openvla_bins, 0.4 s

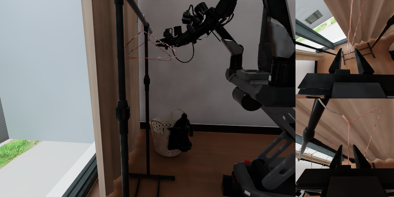R 72 -412 1329, -98 16 -13, -3 48 88, 30. L 147 -266 857, -84 49 22, 33 15 93, 37. Camera 361, -1 -97 -24

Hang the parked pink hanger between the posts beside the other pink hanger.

120 130 127 128 128 128 77 143 119 124 128 128 128 103
